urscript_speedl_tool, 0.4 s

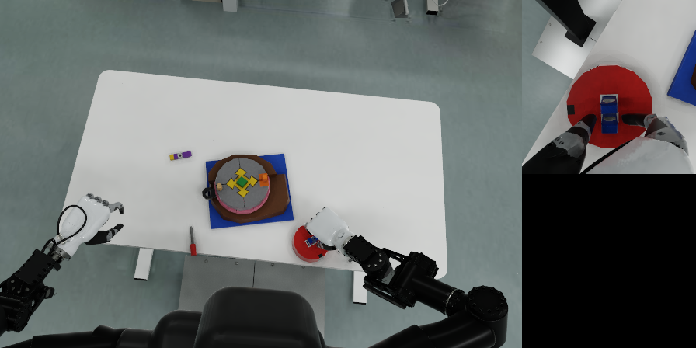R 170 1171 236, -17 98 -10, -46 1 89, 27, tips 13 127 188, 15 173 205, -4 127 155, -24 136 149, -45 144 144. L -331 1042 258, 66 72 20, 9 -34 94, 23, tips 13 108 200, 11 166 214, 23 124 157, 41 135 149, 59 146 140. Camera 1223, 2 94 34, 100 -2 0

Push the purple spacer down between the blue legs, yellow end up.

speedl(in_tool([-0.022, -0.036, -0.099, -0.22, 0.15, 0.16]), a=5) # right
rq_move(170) # right
set_thumb([0.000, 0.000, 0.000]) # right
set_index([0.000, 0.000, 0.000]) # right
set_middle([0.000, 0.000, 0.000]) # right
set_ring([0.000, 0.000, 0.000]) # right
set_little([0.000, 0.000, 0.000]) # right
speedl(in_tool([0.040, 0.088, 0.092, 0.06, 0.09, -0.21]), a=5) # left
rq_move(181) # left
set_thumb([0.000, 0.000, 0.000]) # left
set_index([0.000, 0.000, 0.000]) # left
set_middle([0.000, 0.000, 0.000]) # left
set_ring([0.000, 0.000, 0.000]) # left
set_little([0.000, 0.000, 0.000]) # left
